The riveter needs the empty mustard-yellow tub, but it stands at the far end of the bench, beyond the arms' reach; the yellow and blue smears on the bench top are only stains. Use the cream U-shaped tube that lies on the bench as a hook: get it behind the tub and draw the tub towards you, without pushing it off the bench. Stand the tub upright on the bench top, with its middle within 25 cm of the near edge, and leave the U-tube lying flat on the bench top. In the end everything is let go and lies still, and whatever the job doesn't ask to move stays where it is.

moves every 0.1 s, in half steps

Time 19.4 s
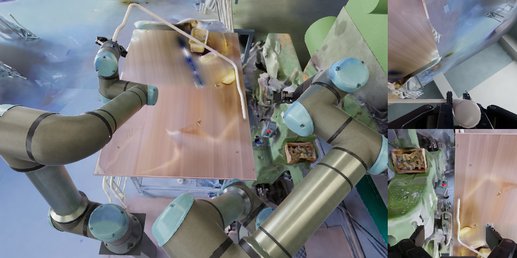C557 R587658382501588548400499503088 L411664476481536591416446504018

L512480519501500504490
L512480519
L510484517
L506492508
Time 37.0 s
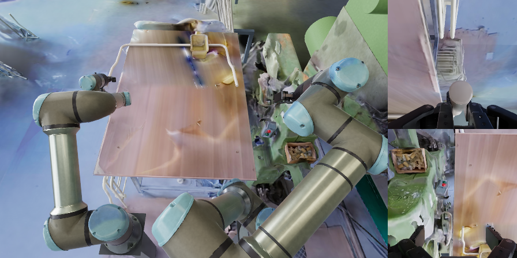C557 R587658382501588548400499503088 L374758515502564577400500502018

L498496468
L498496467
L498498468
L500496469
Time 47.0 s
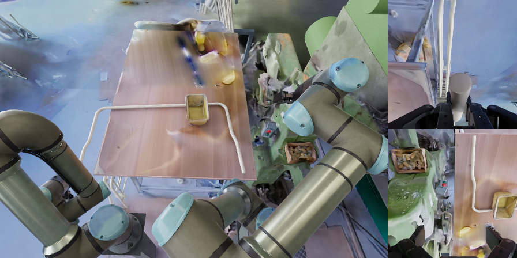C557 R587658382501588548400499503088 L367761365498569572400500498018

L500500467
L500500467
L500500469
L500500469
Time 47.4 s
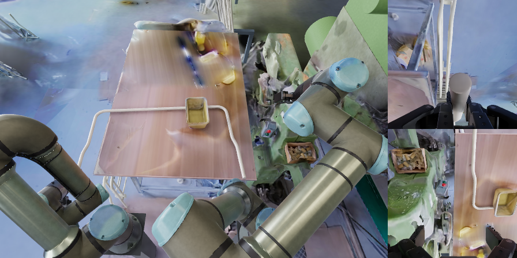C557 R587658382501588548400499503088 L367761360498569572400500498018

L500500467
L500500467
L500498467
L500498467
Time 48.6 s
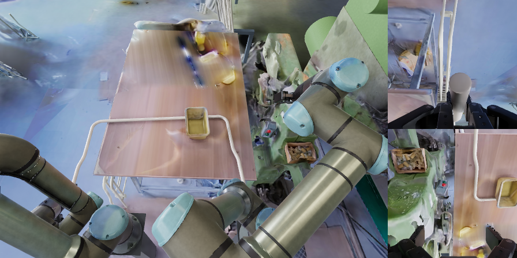C557 R587658382501588548400499503088 L366761342499569572400500498018

L500500469
L500498469
L502498469
L501498471
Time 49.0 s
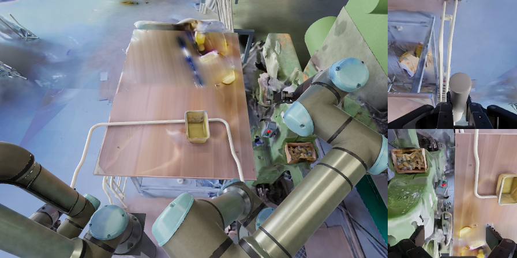C557 R587658382501588548400499503088 L366761336499569572400500498018

L501500473
L500498477
L499498479
L499498481
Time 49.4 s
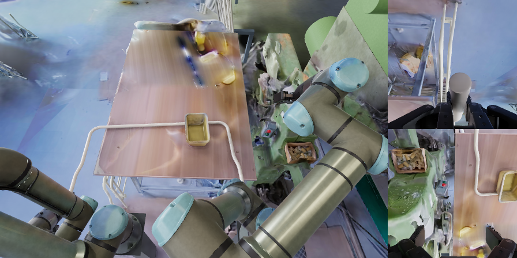C557 R587658382501588548400499503088 L366761331499569572400500498018

L500498484
L500500485
L499500487
L499500487
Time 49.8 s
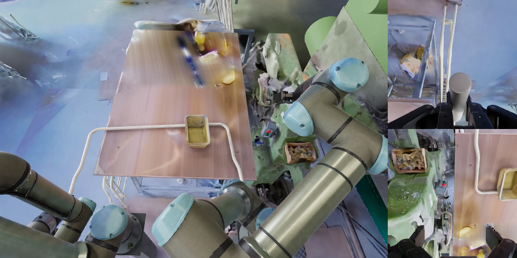C557 R587658382501588548400499503088 L366761329499569572400500498018

L499498489
L498498491
L498498493
L498498493
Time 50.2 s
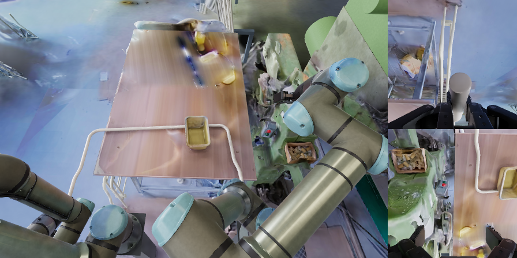C557 R587658382501588548400499503088 L366761327499569572400500498018

L500498494
L500498494
L499498496
L499498496
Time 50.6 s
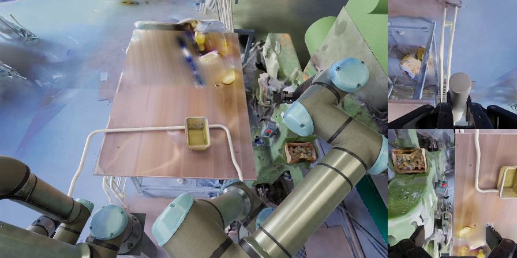C557 R587658382501588548400499503088 L366761326499569572400500498018

L499498496
L499500496
L499500496
L499500496
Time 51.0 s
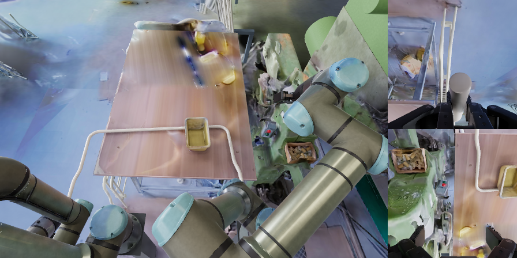C557 R587658382501588548400499503088 L366761325499569572400500498018

L499498496
L499498496
L499498496
L499500496
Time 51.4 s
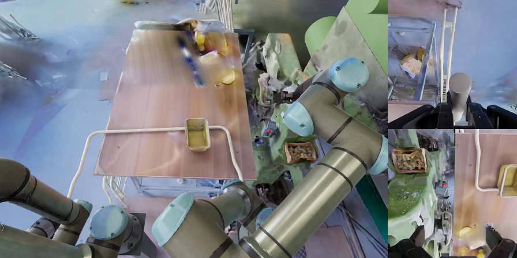C557 R587658382501588548400499503088 L366761324499569572400500498018

hold
hold
hold
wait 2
L499500512
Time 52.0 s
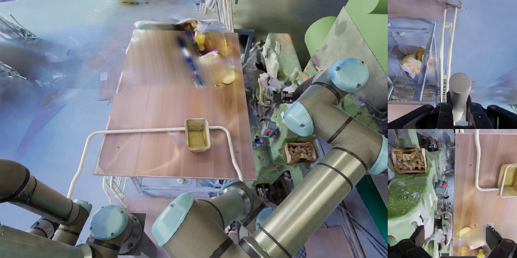C557 R587658382501588548400499503088 L366761324499569572400500498018

L500500525
L502502533
L502502523
L502502523
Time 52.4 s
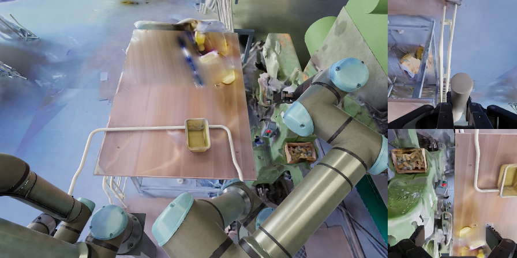C557 R587658382501588548400499503088 L366761328498569572400500498018

L502502525
L504504534
L504504532
L504504534
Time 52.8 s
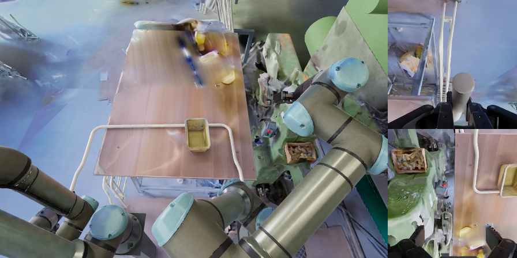C557 R587658382501588548400499503088 L366761334498569572400500498018

L502504532
L501504527
L501502527
L501502529
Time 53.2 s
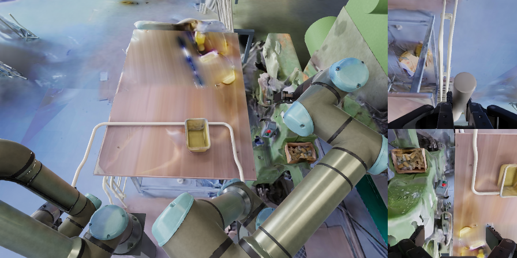C557 R587658382501588548400499503088 L366762339499569572400500498018

L502502532
L500504531
L502504533
L500504533
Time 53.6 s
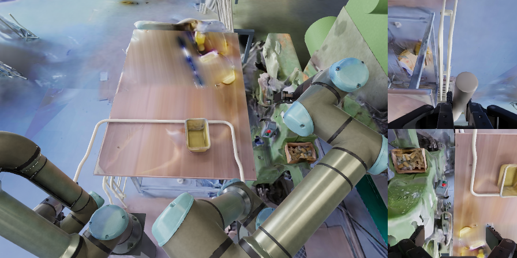C557 R587658382501588548400499503088 L366762345499569572400500498018

L502502533
L500502525
L504502526
L504504526
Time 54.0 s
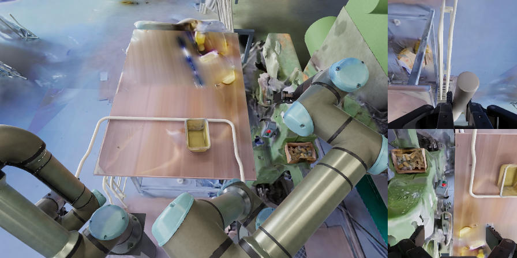C557 R587658382501588548400499503088 L367762350499569572400500498018

L506504533
L504504532
L506502533
L506502533
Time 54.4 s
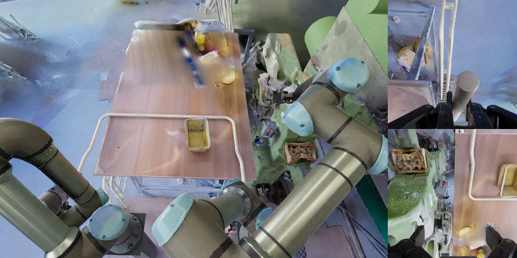C557 R587658382501588548400499503088 L368763356499569572400500498018

L506504533
L502504523
L506504524
L510502525502500500490
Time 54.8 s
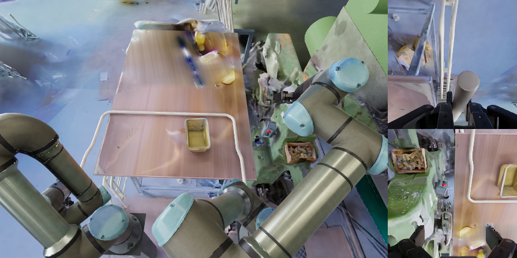C557 R587658382501588548400499503088 L368763360499569572400500498018

L513504530
L511504530
L513504530502500499490
L512504532
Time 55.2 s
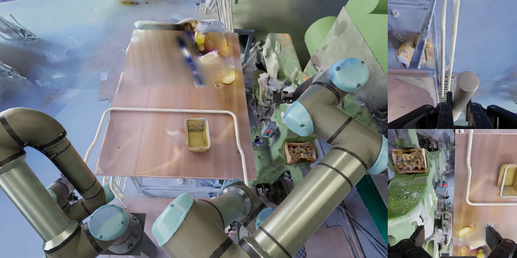C557 R587658382501588548400499503088 L371764366499568573400500498018

L513504530
L509502523
L511504521502500500490
L513504522
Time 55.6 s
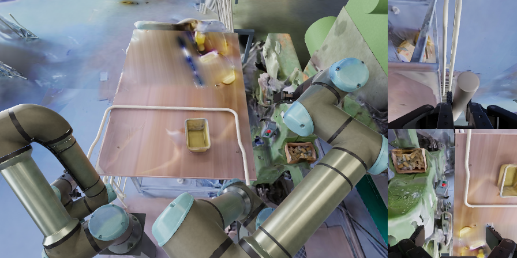C557 R587658382501588548400499503088 L373765371499567574400500499018

L517506529
L517504529502500500490
L517504529
L518504527504500501490
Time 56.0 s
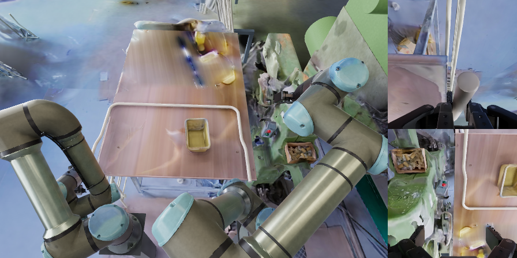C557 R587658382501588548400499503088 L376765375499567575400500499018

L516504527
L513504522
L510502519
L510504519
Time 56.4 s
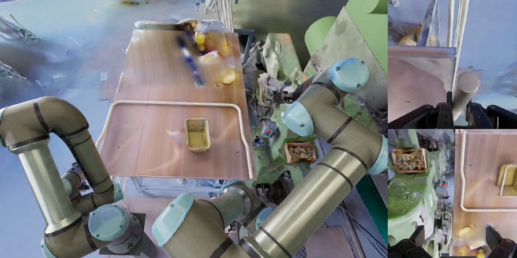C557 R587658382501588548400499503088 L378766379499566575400500499018

L509504521502500499490
L510504519
L508504517
L509504515
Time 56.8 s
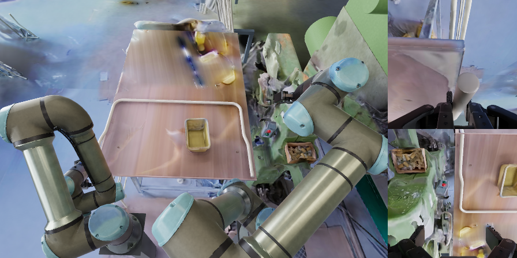C557 R587658382501588548400499503088 L380767383499565576400500499018

L505502514
L505502512
L505502512
L506502510502500500490
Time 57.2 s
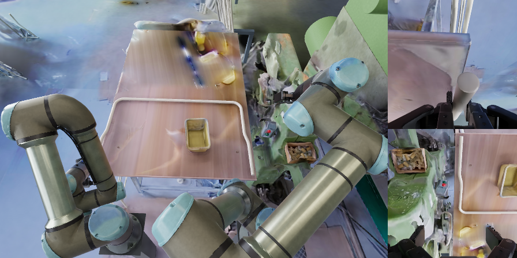C557 R587658382501588548400499503088 L381767385499565576400500499018

L504502509
L502502507
L502502509
L500502506
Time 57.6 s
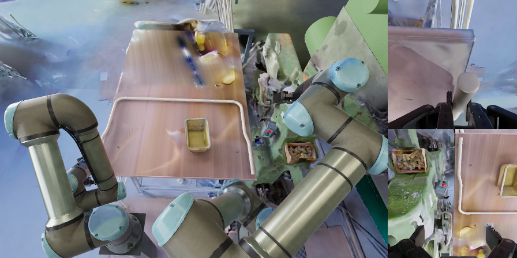C557 R587658382501588548400499503088 L382767387499564577400500499018

L500504506
L499502506
L500502506
L500502506
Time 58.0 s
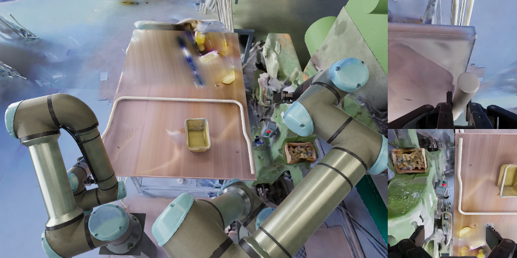C557 R587658382501588548400499503088 L382768388499564577400500499018

L501502504
L499504506
L499504504
L500504506
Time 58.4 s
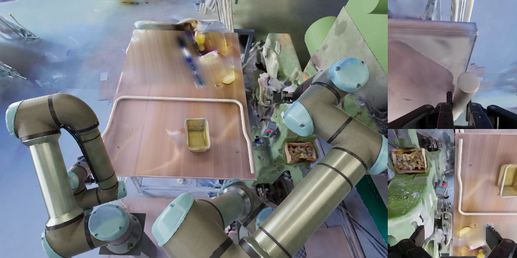C557 R587658382501588548400499503088 L382768389499564577400500499018

L501504504
L500504506
L499504504
hold
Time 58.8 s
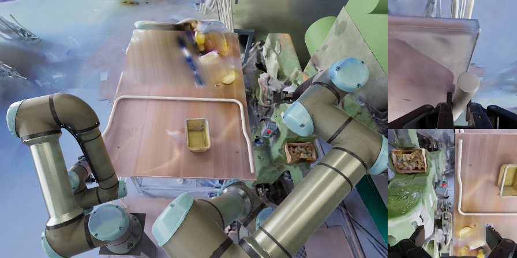C557 R587658382501588548400499503088 L382768390499564577400500499018

hold
hold
hold
L500502500500500500528
L500500500500500500528
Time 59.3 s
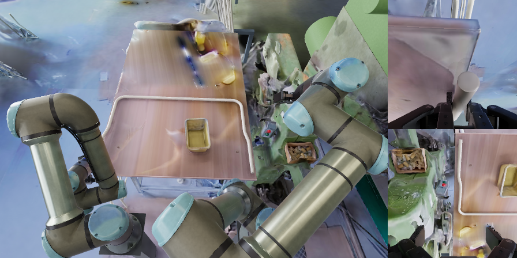C557 R587658382501588548400499503088 L382769390499564577400500499018

L500500500500500500528
L500498500500500500518
L500500500500500500505
hold
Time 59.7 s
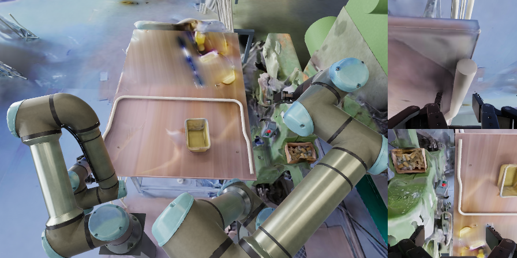C557 R587658382501588548400499503088 L382769390499564576400500499046

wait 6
L500486500
L500474500
L500466498
L500478498
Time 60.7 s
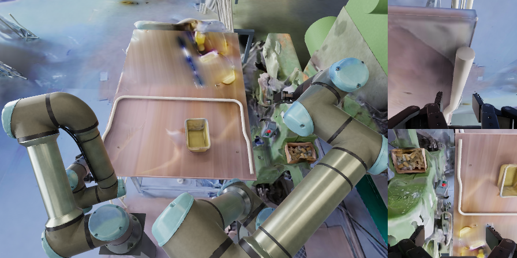C557 R587658382501588548400499503088 L382765390499564577400500499046

L500478498
L500474500
L500466500
L500466500
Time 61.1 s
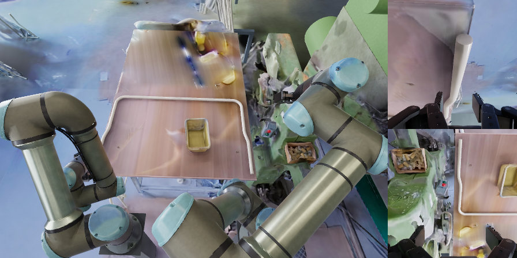C557 R587658382501588548400499503088 L382760390499564577400500499046

L500466498
L500472498
L500472498
L500472498
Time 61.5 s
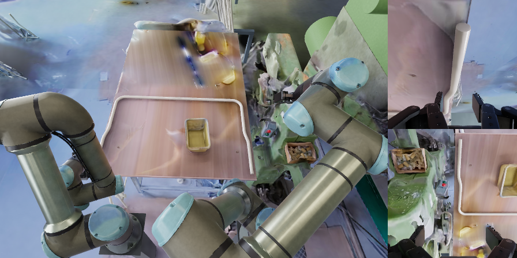C557 R587658382501588548400499503088 L382755390499564577400500499046

L500466500
L500468500
L500466500
L500474498
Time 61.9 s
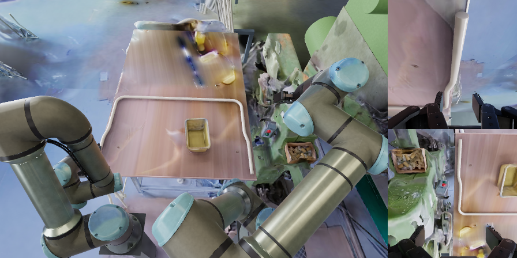C557 R587658382501588548400499503088 L382749390499564577400500499046

L500474498
L500474498
L500468498
L500482498
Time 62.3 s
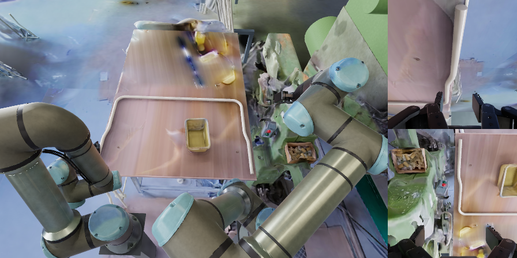C557 R587658382501588548400499503088 L382744390499564577400500499046

L500492498
hold
hold
hold
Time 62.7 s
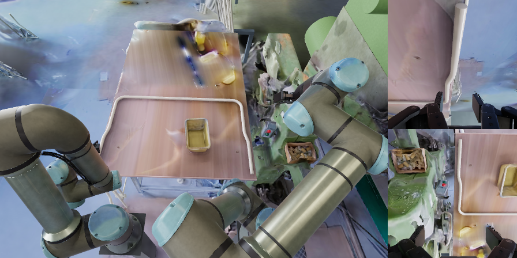C557 R587658382501588548400499503088 L382743390499564577400500499046

hold
hold
hold
hold
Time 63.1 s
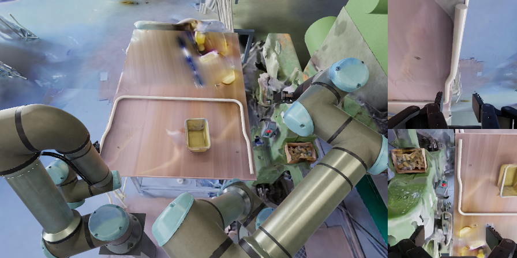C557 R587658382501588548400499503088 L382743389499564577400500499046

hold
hold
hold
hold
